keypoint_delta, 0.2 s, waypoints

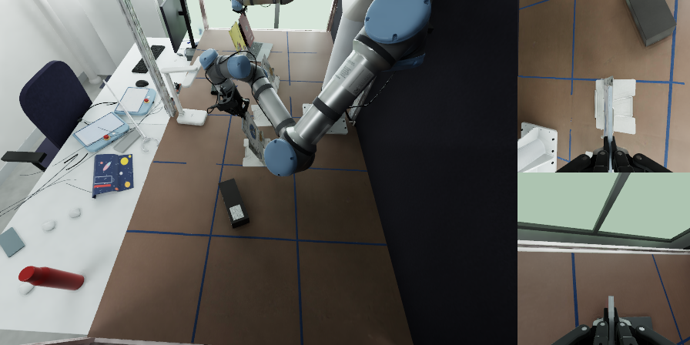R -125 801 2093, 42 84 33, 90 -37 -21, 8. L -77 739 806, 36 93 -1, -93 36 0, 6. Camera 1008, 0 84 55, 100 0 0

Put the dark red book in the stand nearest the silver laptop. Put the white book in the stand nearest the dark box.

R501499499506497500491504503 L504531499507498502497501503
